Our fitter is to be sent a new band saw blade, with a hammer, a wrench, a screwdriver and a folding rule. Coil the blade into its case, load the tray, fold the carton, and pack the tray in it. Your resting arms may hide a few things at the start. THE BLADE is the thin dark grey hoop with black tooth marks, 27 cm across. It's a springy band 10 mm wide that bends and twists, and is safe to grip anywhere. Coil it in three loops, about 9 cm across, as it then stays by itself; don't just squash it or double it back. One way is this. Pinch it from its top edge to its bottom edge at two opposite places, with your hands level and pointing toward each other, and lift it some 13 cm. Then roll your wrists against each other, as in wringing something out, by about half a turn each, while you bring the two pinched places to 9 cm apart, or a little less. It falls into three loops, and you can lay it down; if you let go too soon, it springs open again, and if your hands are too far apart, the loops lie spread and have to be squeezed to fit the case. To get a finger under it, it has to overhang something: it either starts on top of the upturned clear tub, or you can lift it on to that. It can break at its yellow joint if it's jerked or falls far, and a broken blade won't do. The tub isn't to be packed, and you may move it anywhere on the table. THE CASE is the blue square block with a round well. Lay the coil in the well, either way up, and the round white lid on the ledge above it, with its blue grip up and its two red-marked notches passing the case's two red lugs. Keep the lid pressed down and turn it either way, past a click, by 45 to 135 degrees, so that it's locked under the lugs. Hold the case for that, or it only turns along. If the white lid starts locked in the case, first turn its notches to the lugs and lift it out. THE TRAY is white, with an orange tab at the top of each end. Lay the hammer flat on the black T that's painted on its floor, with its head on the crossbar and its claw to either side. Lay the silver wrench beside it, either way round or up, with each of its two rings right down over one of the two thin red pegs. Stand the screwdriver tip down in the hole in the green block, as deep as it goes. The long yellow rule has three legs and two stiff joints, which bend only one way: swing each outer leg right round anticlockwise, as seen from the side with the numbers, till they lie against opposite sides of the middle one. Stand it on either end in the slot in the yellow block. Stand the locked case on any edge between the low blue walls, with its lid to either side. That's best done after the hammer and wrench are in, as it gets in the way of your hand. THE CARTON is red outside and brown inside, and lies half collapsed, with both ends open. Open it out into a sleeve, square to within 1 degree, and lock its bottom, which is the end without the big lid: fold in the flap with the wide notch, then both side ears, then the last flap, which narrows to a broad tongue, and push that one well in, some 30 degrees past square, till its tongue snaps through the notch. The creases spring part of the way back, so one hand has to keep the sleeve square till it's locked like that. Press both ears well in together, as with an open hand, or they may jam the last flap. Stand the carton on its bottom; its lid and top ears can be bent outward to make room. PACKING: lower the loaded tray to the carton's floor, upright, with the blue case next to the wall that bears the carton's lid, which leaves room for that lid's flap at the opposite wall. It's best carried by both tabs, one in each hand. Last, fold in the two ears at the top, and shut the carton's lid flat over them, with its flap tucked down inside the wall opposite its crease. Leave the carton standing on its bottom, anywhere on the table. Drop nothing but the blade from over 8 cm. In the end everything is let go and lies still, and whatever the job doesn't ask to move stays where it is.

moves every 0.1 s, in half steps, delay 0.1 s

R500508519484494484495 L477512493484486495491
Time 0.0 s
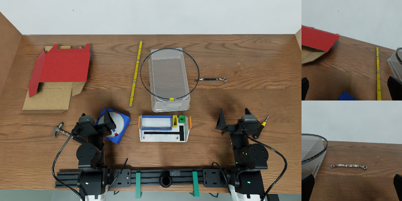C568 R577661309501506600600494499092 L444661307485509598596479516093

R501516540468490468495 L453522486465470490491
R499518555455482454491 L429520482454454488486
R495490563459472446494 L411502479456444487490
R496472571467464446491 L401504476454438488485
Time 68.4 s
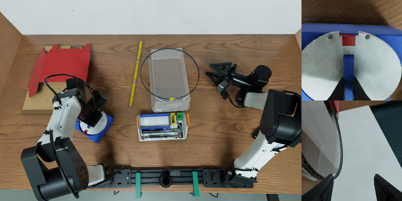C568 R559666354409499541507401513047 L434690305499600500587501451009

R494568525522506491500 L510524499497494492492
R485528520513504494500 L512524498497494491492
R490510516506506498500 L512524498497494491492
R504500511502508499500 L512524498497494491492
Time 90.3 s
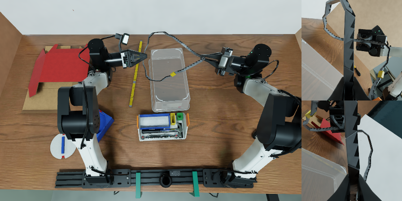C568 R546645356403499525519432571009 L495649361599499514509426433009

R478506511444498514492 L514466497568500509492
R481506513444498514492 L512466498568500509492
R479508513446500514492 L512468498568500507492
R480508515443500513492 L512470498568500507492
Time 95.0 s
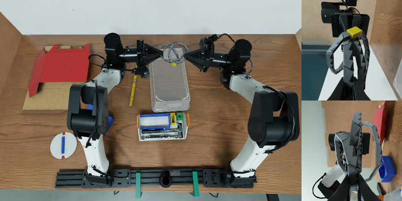C568 R531644357401499516500600501009 L511643360600502505498600497009

R487510511 L504506499
R487508511 L504506499
R487508511 L504506499
R487508511 L504506499
R487508511 L504506499
R487508511 L504506499
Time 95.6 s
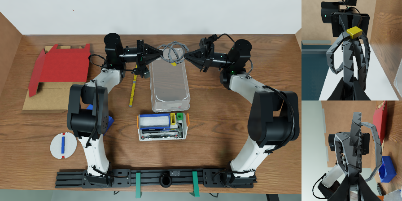C568 R531644358401499516500600501009 L511643360600502505498600497009

R487508506 L503506497
R489504504 L503504497
R490502501 L504502494
R492500501 L504502494
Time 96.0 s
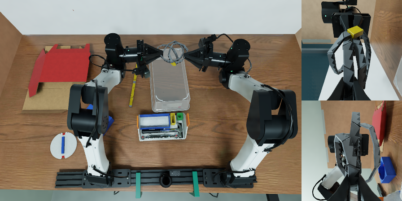C568 R530645359401500516499600500009 L511644361600502506498600498009

R492498501 L504502494
R492500501 L503502495
R492498501500498500514 L504502494
R492498501500498500514 L504502494
R494500500502498499511 L503502495
R504506499 L495498497
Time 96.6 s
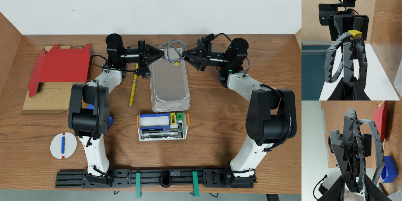C568 R528644359401499515499600499021 L512645360600502505498600499009

R509508501 L488496502
R509506501 L487496500
R525506498 L487494500
R539506498 L488496502
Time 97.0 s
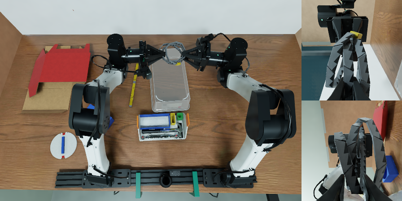C568 R528644359401500515499600498022 L513645360600502504498600500009

R555506494 L488496502494498500492
R565508491 L487496500494498500492
R563508487 L488496502494498500492
R556508484 L488496502494498500492
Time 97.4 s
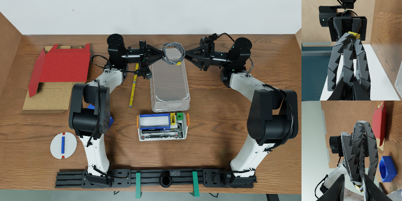C568 R533644359401500516499600498022 L513645360600502504498600500009

R546508480 L487494500494498500492
R544508479 L486496503494498500492
R542508480 L486496503494498500492
R540508480 L486496503492498501492
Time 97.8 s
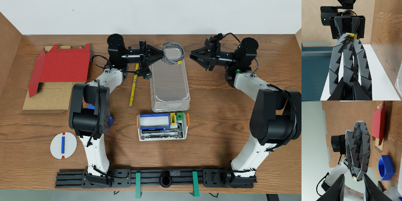C568 R537644359401499516499600499022 L513645360600502504498600501009

R540508480 L486496503492498501492
R539510479 L486494503494498500492
R535510480 L486490503
R529510480 L486490503494498500492
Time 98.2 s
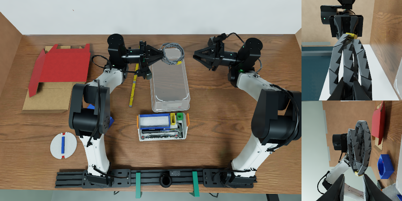C568 R540644359401499516499600499022 L513645360600502504498600500009

R523510482 L486492503494498500492
R522512482 L486490503
R522512482 L486490503
R522512482 L486490503
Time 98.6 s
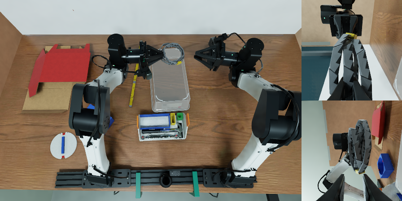C568 R541644359401499515499600499022 L513646360600502504498600500009

R522512482 L486490503
R522510484 L486490503
R522510484 L486488503
R517504488 L489488499
R513502487 L491488499
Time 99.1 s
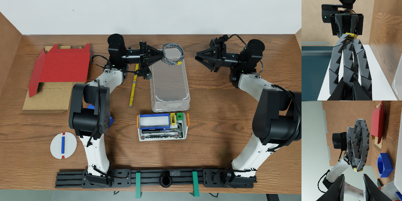C568 R542645358401499515499600498022 L513646360600503504497600498009

R513502487 L491488499
R513502487 L491488499
R513502487 L491488499
R513502487 L491488499
R510498491 L492488501
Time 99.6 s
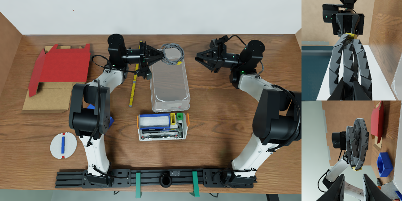C568 R543646357401499515499600497022 L513646360600503504497600497009

R504494494 L494488500
R503492495 L496488499
R503492495 L497488499
R503492495 L497488499
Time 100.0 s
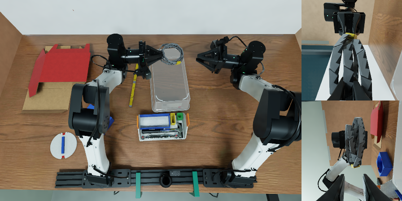C568 R543646357401500515499600497022 L512646360600503504497600496009

R503492495 L497488499
R503492495 L497488499
R503494497 L497488499
L499490498
L499496498
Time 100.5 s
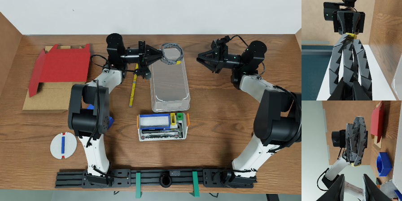C568 R544645357401499515499600499022 L512645360600503504498600496009

hold
hold
hold
L481508487487484500492
L463514472473468501492
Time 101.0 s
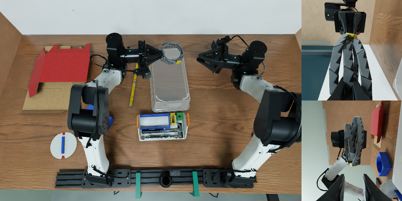C568 R544645357401499515499600500022 L512644359600503505498600496009

R476510504514512491500 L446516463461452502492
R451522506528522482500 L439512468456442502492
R429524513562530465506 L436518471457438504492
R410528521575532452506 L432526474453434505492
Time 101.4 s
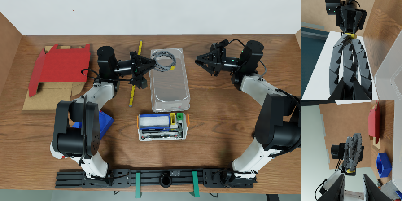C568 R541648356402503520503600498023 L503646349597507524499597475009

R410540528573530440505 L430532475454432507492
R418546533568530433500 L429532475456432508492
R429546534566524425500 L424532475459430509492
R435540534565518424500 L420534474460428511492
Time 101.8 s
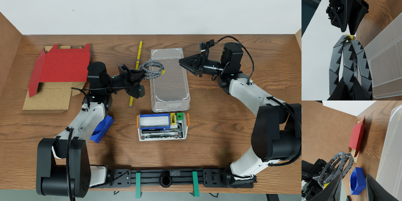C568 R525653356408521534530592525029 L493648341584521550507587452009

R440530537564510420505 L417536471461428515492
R442514542564504420505 L415536471463426516492
R443504544562496420505 L410536471466426520492
R446506541558492420500 L409538467469424521492
